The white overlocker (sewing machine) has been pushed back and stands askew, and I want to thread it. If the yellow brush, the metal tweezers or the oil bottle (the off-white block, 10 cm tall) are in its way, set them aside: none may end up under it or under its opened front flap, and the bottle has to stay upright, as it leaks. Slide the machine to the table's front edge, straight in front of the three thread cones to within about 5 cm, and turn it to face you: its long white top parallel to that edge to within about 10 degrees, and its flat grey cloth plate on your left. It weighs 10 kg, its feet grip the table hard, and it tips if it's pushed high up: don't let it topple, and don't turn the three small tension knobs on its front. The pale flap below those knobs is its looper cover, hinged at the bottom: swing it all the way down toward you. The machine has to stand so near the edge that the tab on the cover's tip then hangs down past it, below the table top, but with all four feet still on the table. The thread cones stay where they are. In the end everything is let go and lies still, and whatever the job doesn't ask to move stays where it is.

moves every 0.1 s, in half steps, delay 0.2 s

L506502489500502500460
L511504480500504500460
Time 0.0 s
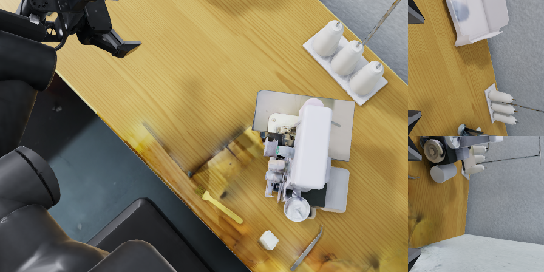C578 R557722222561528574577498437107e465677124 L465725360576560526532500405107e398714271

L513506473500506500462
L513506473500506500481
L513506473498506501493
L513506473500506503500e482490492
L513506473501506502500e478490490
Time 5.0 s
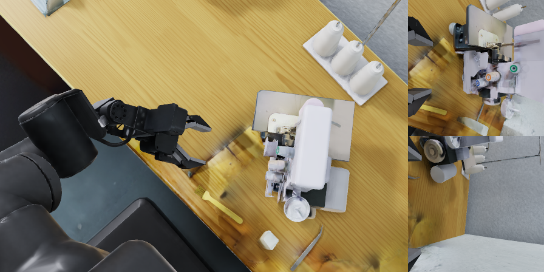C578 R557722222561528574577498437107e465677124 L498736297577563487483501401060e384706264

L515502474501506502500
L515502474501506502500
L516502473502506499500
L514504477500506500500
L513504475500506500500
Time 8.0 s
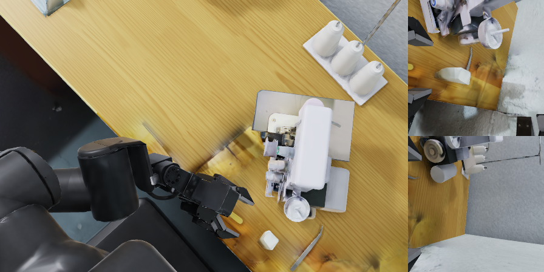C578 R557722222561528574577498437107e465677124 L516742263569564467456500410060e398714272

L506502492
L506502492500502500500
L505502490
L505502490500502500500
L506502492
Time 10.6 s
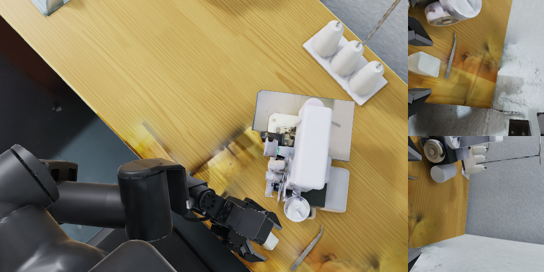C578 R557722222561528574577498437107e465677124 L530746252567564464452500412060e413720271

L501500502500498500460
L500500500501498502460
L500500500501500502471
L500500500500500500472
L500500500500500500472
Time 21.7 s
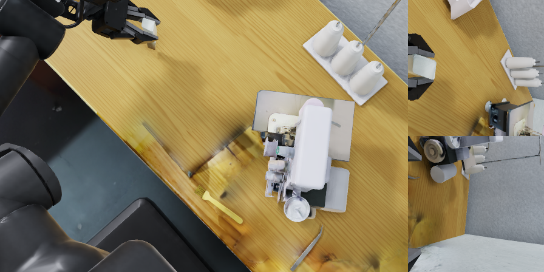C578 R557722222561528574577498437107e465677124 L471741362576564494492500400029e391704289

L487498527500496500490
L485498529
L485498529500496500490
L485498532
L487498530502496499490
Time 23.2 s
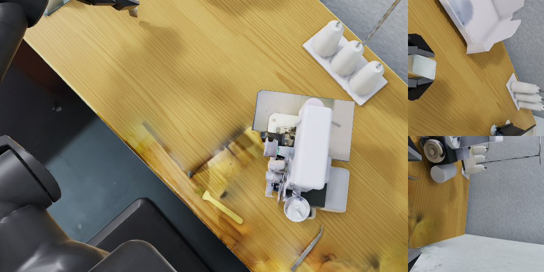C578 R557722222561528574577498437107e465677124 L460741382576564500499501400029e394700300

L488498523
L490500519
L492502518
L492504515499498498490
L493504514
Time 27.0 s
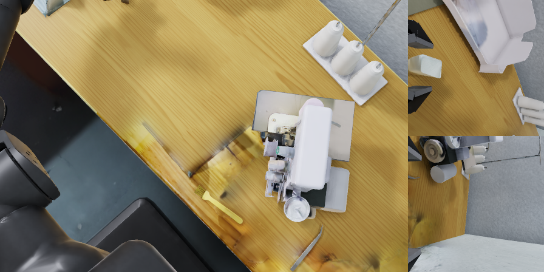C578 R557722222561528574577498437107e465677124 L451746393576564503504500400054e398697308

L473490500
L473490494500502500484
L474492488500504500484
L475492487501504502489
L475490487
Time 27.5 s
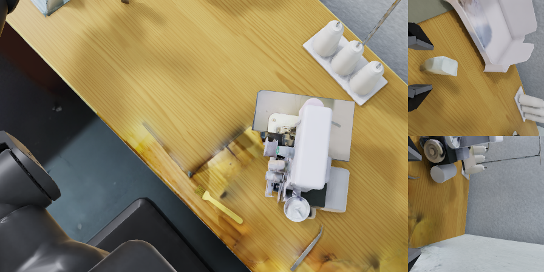C578 R557722222561528574577498437107e465677124 L444744392576564503503500400046e394696306

L480490489
L491496481501504502500
L502500472
L504500468501506502500
L503500470
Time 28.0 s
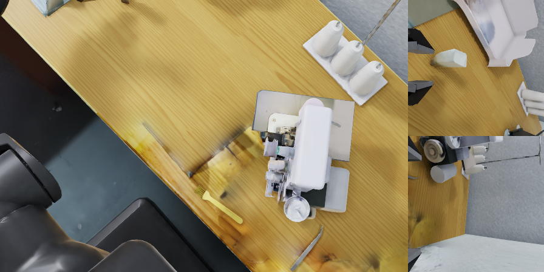C578 R557722222561528574577498437107e465677124 L439743388576565502502501400039e391695303

L503500470500504503500
L503502470500504503500
L503500470501506502500
L503500470
L503500470501504502500
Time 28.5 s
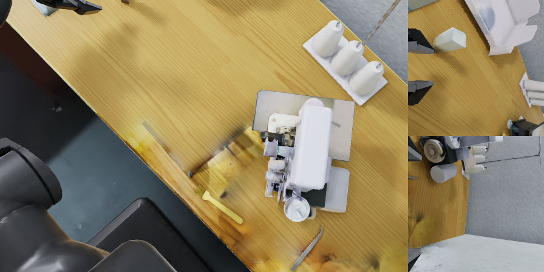C578 R557722222561528574577498437107e465677124 L440744380575567499498501400039e387697297

L503500470501506502500
L503500470
L505500469500504503500
L505500469501504504500
L503498470503506503500
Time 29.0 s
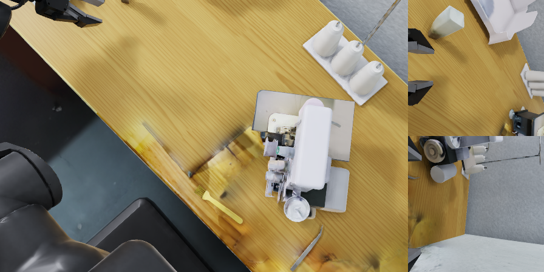C578 R557722222561528574577498437107e465677124 L440744374574567497495502400039e385698292

L502500469
L503500470501504502500
L505500469501506502500
L506500471
L506500471501504502500
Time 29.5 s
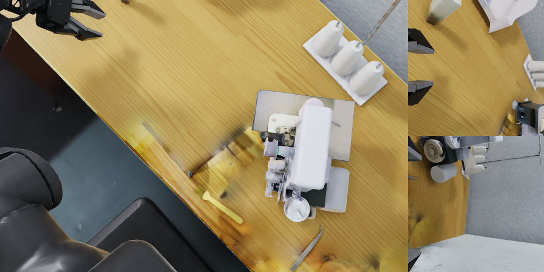C578 R557722222561528574577498437107e465677124 L441744366572569495491502400039e382699285

L506500471500504503500
L506500471500506503500
L506500471
L506500468501504502500
L506500471501504502500
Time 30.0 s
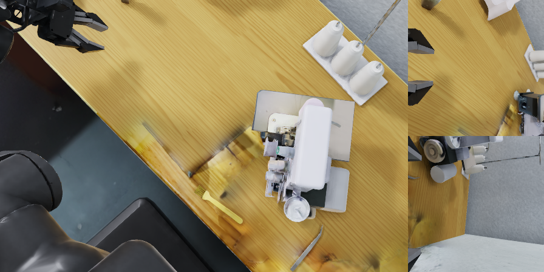C578 R557722222561528574577498437107e465677124 L442745359571570493488502401039e380699281

L508500472501506502500
L510500472
L512500471501504502500
L512502471500506503500
L513502470
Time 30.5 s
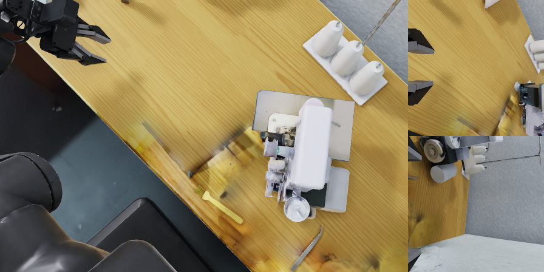C578 R557722222561528574577498437107e465677124 L444745351569572491484503401039e378699275

L512502468501504502500
L512502468501506502500
L510500472
L513500473498504501500
L515502471500504503500
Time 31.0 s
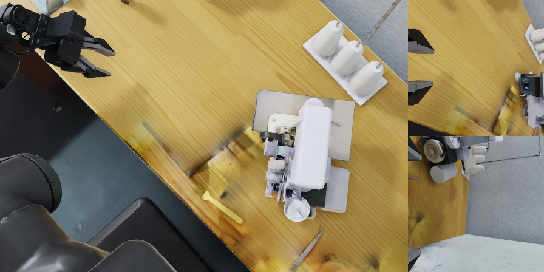C578 R557722222561528574577498437107e465677124 L446746344568573489481503402039e377699271

L518502471501506502500
L518502471
L518502471501504502500
L516500470500506503500
L516500470500506503500
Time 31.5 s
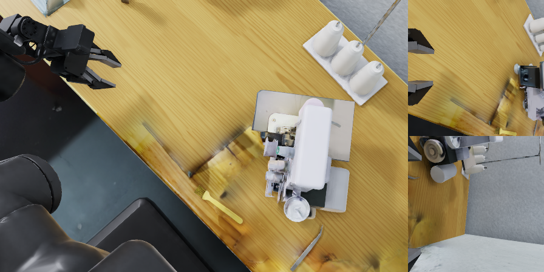C578 R557722222561528574577498437107e465677124 L449746339566574488478503402039e377698268

L515502471
L516502470500506500500
L518500471500506500500
L518500471501506502500
L516502470
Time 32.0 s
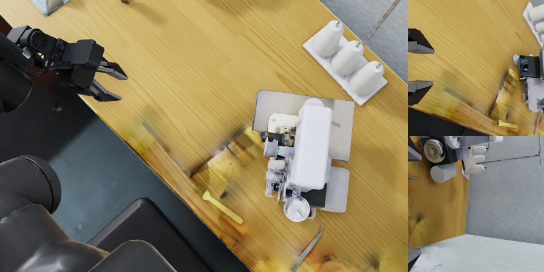C578 R557722222561528574577498437107e465677124 L453747332564575486475503403039e376698265

L516500470498504501500e504504486
L518500471500506503500
L519500473
L519500473500506500500
L516500470
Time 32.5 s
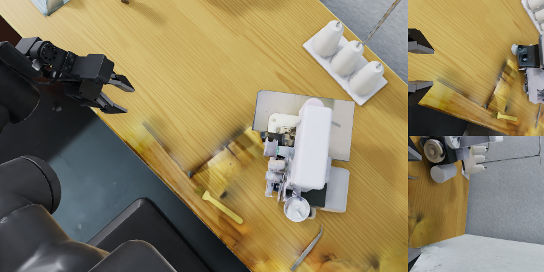C578 R557722222561528574577498437107e465677124 L457747325562577484471503404039e376698262

L518500471501504502500
L516502470501506502500
L516500470500506500500
L518500471500504500500
L518500471500504503500
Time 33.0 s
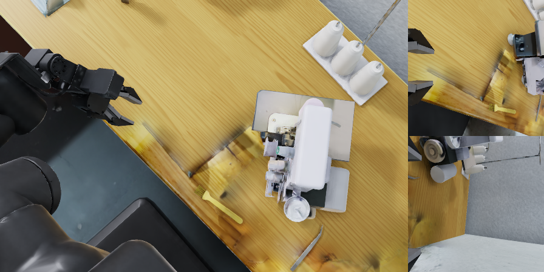C578 R557722222561528574577498437107e465677124 L460748318560578482468503405039e376697260

L518500469500506503500
L518500471500506500500
L518500471500506500500
L518500471
L519500470501506502500
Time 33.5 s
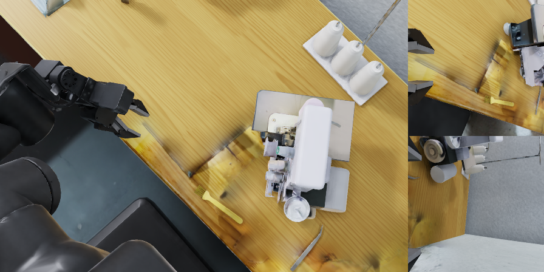C578 R557722222561528574577498437107e465677124 L464748312558579480464503407039e375697259

L518500471
L518500471498506501500
L518500471500506503500
L519498470
L520498472500506500500
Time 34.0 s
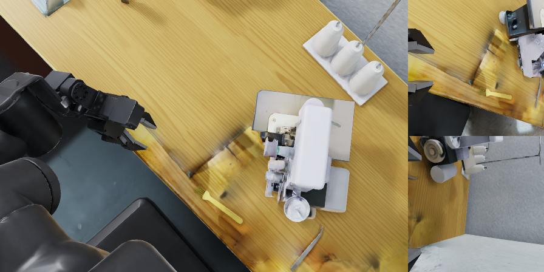C578 R557722222561528574577498437107e465677124 L467749305556580479461503408039e375697259

L519500473
L522498476501506502500
L523498475501506502500
L526498475
L526498475500506500500
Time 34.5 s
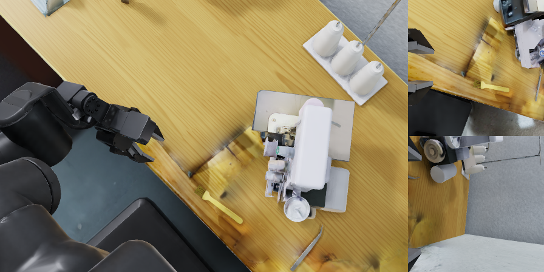C578 R557722222561528574577498437107e465677124 L471749300554581478459502409039e375697260

L524496476500506500500
L524496476502506499500
L522498476502506499500
L523498477501506502500
L525498481
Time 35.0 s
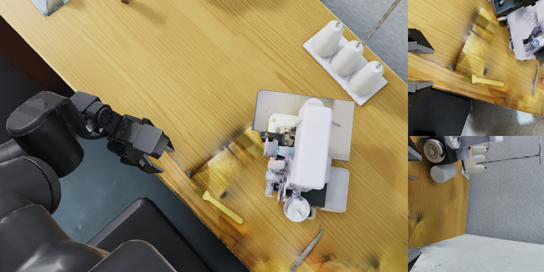C578 R557722222561528574577498437107e465677124 L477750294552582476455502411039e377699262

L528496478500506500500
L526498478500506500500
L527496479500506500500
L527496479500506500500
L528496478500506500500
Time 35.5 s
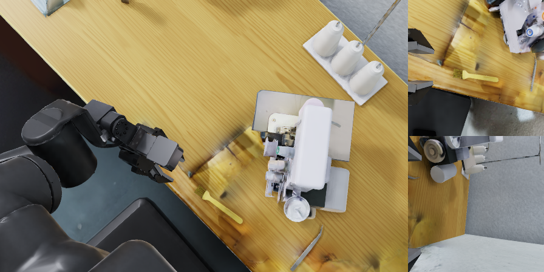C578 R557722222561528574577498437107e465677124 L481750289550583475453502412039e380702266

L526498478500506500500
L527496479500506500500
L525498481501506502500
L527498479501506502500
L526500478500506500500e529520506
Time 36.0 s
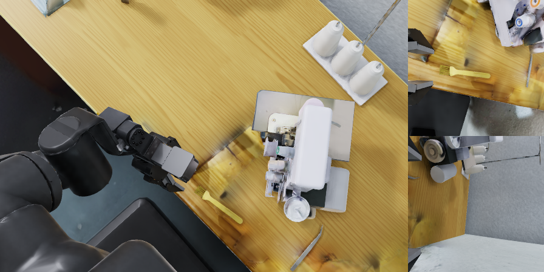C578 R557722222561528574577498437107e465677124 L488751284547584474449502414039e385706270

L527500479500506500500e530520503
L527500479
L528498481500506500500
L525498481500506503500
L516498488
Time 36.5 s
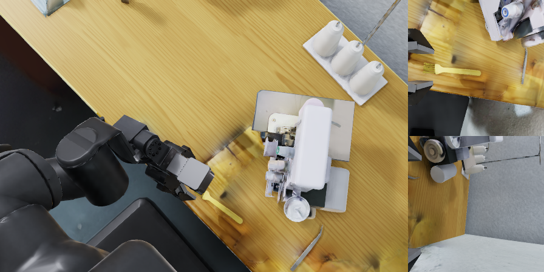C578 R557722222561528574577498437107e465677124 L493751280545585473447502415039e391710272

L516498488
L517500486500504500500
L518500484
L518500487
L516500488500504500500
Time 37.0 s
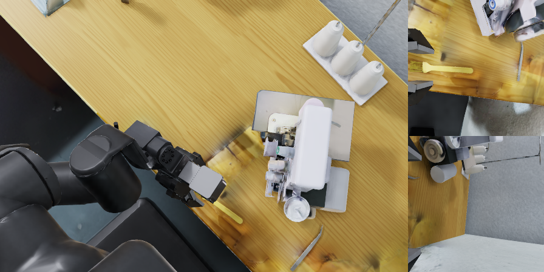C578 R557722222561528574577498437107e465677124 L498751277543586472444501417039e396713274

L514498488
L513498491501502502500
L511500491
L511498491500504500500
L509498492
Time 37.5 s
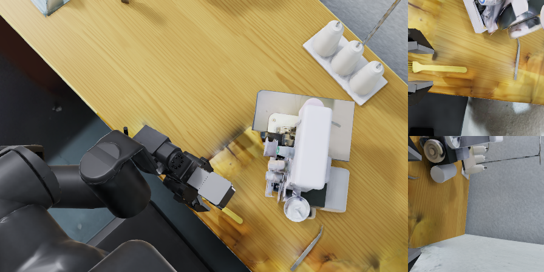C578 R557722222561528574577498437107e465677124 L501752275542586472443501418039e400715275

L510498494
L509500492
L509500492498502501500
L509500492
L510498494500504500500
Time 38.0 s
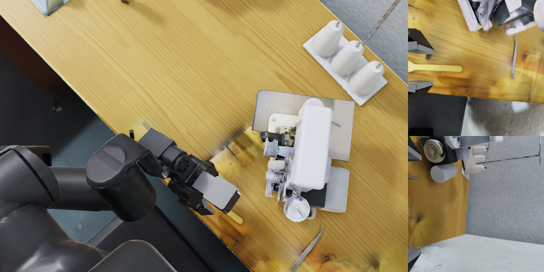C578 R557722222561528574577498437107e465677124 L503752273541586471442500419039e403716276

L509498492
L510498494
L509500492
L508500493
L505498496
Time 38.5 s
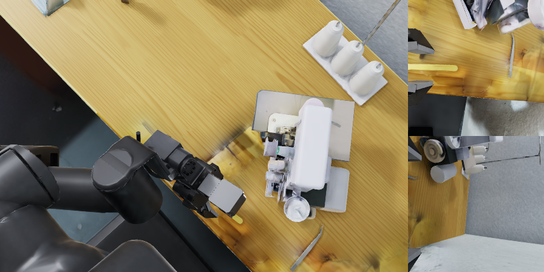C578 R557722222561528574577498437107e465677124 L505752271540586470441500419039e406717276

hold
hold
hold
L502510499
L502524499
L499530498501500502500
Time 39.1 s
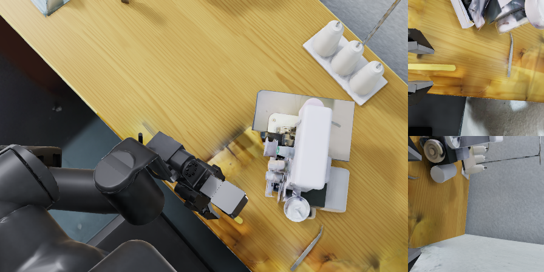C578 R557722222561528574577498437107e465677124 L506752271541586470441500420039e406717276

L497530500
L499526498
L497518500
L499516498
L499518498
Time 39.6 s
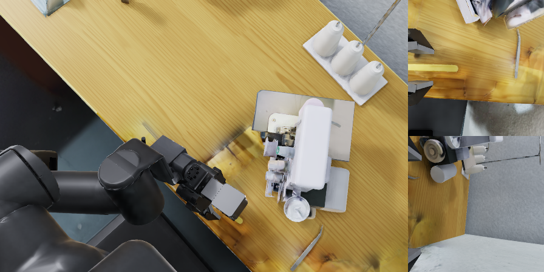C578 R557722222561528574577498437107e465677124 L506758271540587471440501420039e405717274

L499518498
L499512498
L499506498500500500461
L499502498500500500461
L497504500498500501475
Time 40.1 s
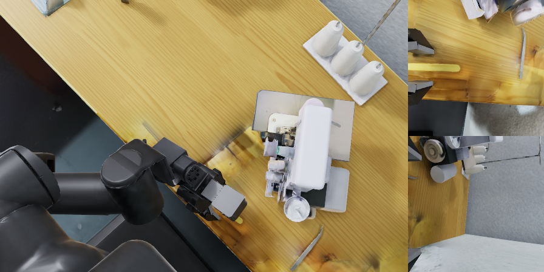C578 R557722222561528574577498437107e465677124 L506762271540587471441501420039e405717273

L496506498500500503490
L496506498500500503490
L496504498498500501490
L496504498
L496506498
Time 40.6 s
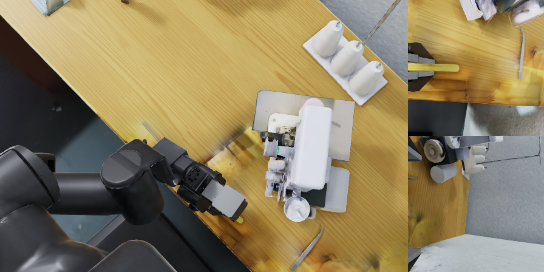C578 R557722222561528574577498437107e465677124 L507761271541587471441501420011e405717273

L496506498
L496504498
L496504498
L496504498
L496474498
L496444498
L507452502
L508480501
L503496500
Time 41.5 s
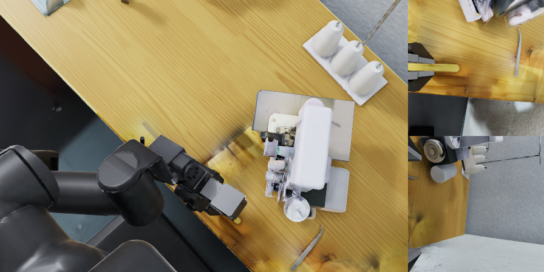C578 R557722222561528574577498437107e465677124 L505757270539587470441499419011e406717274

L504496502
L503496503
L503496503
L503496503
L501496502
hold
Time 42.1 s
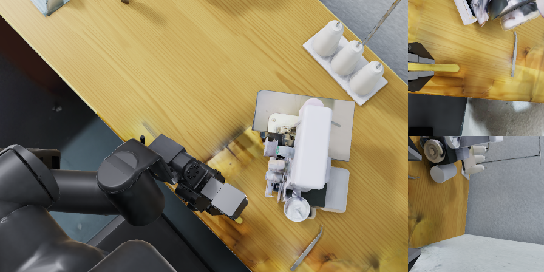C578 R557722222561528574577498437107e465677124 L506755270540587470441500420011e406717275

hold
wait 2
L494500508500498500490
L487502519
L481502524501496502490
L480502526
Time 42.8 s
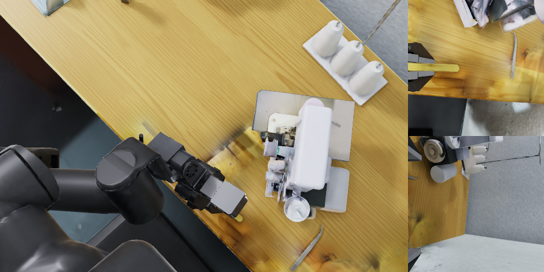C578 R557722222561528574577498437107e465677124 L505754272540587471441500419011e405717275

L483502523500496500490
L483504526500494500490
L481504524
L485502516
L486502517500496500490
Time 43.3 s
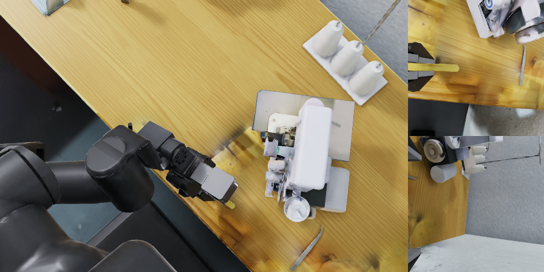C578 R557722222561528574577498437107e465677124 L501755278541587473444501417011e401715276

L484502522
L481502524498496501490
L481502524500494503490
L481502524
L480504523500496500490
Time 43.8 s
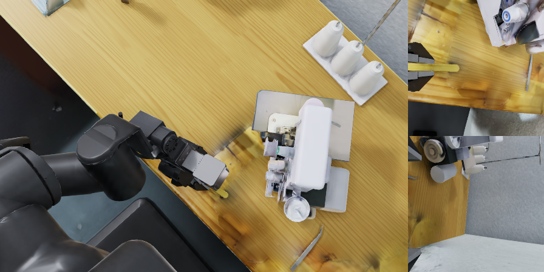C578 R557722222561528574577498437107e465677124 L498755283542587473446500416011e397713276

L481504524
L485504516498496501490
L485504519
L483504520500496500490
L480504526501494502490
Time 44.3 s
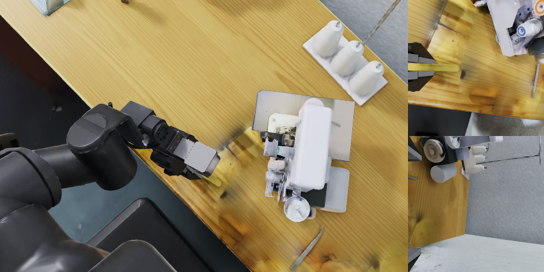C578 R557722222561528574577498437107e465677124 L494755289543587475448501414011e394711276

L478504524
L481504524498496501490
L481506524
L480506523501496502490
L483506517501496502490
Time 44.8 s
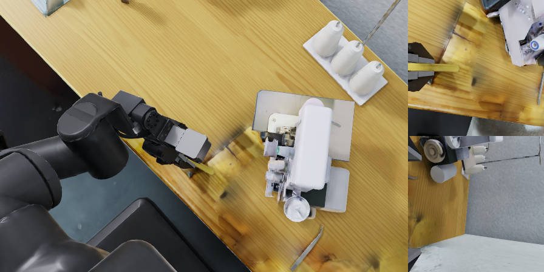C578 R557722222561528574577498437107e465677124 L490755295544587476451501413011e391709275

L483504517498496501490
L482504521
L481504524498494501490
L480506523498494501490
L480506523
